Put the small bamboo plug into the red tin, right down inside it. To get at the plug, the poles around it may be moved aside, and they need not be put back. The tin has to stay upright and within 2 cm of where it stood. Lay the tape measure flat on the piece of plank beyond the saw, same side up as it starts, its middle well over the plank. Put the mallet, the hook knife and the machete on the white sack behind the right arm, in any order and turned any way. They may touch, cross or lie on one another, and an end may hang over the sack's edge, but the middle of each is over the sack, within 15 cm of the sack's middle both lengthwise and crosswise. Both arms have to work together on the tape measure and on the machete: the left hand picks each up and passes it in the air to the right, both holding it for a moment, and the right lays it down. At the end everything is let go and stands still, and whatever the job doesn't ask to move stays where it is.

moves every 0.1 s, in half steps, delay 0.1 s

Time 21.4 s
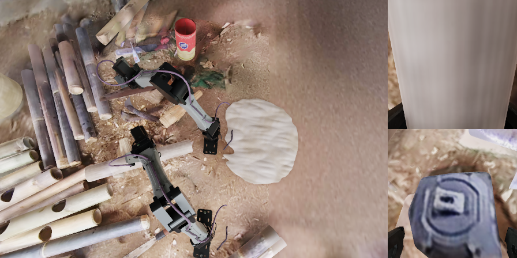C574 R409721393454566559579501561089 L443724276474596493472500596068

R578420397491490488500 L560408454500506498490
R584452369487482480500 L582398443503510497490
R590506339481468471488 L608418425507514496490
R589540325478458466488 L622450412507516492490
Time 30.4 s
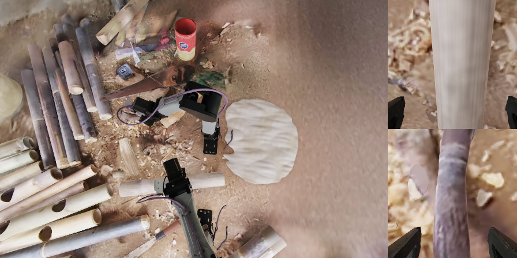C574 R437732334455587521540499591059 L480715244486599498491501600089

R476522501499496506500 L482538510
R481510498499494506500 L487552507
R483502498499494506500 L490564500
R489502496499494504476 L492562500
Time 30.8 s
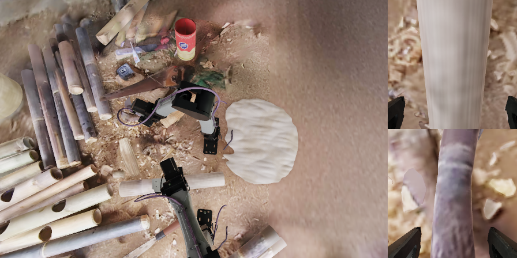C574 R434735335454586521540499592059 L478720245486599499491500600089

R491502496499494504476 L488556503
R493500495498496502461 L491544504
R495502495498496502473 L493536504
R495502495498496502469 L495524503500500500478
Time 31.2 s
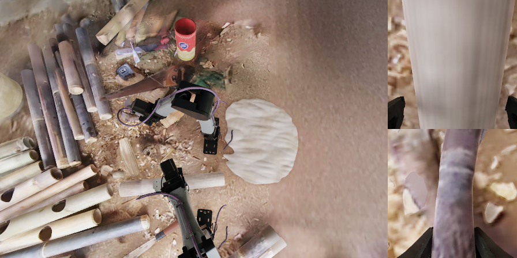C574 R434735335453586521540499592032 L477728245486599499491500600089

R495502495498496502469 L496516499500500500478
R492498490498496502469 L499512496498500498460
R488494484 L499510496500500498460
R478488474 L501510494498500498460
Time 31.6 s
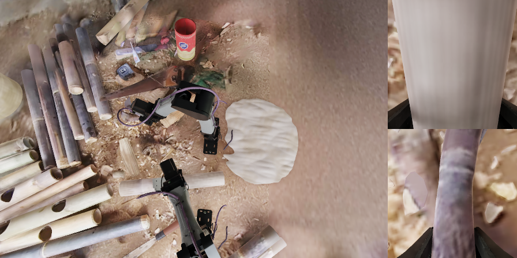C574 R434735335453586521540499592032 L476729246486599500491499600067

R470480464 L501510494498500498460
R468462458 L503502493498500498460
R472444465 L507496492
R490414484 L516472490
